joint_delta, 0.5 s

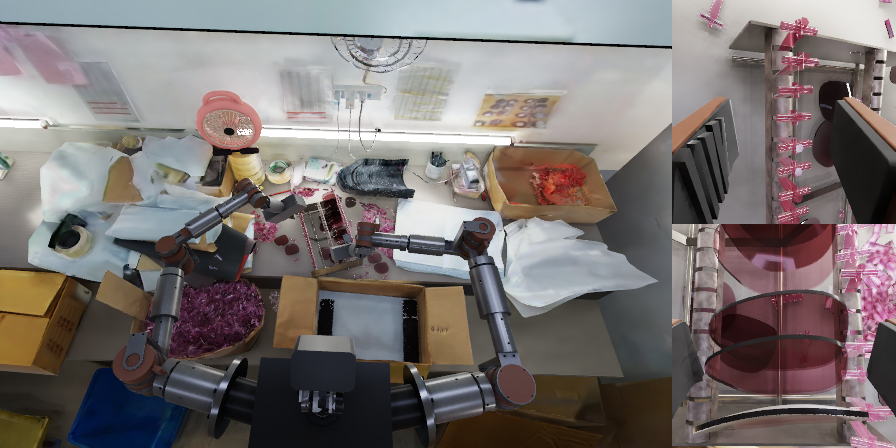R joints 0 82 -3 -79 63 74 70, 513 -54 244, 47 15 -87, 32 -95 0, 72. L joints 7 69 -8 -56 100 -58 111, 666 150 239, 39 -35 -85, 28 -84 47, 40. Camera -94 -12 1430, 52 0 -86, 4 -100 2

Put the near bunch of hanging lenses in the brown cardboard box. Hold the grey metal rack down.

L518529505552496525526501
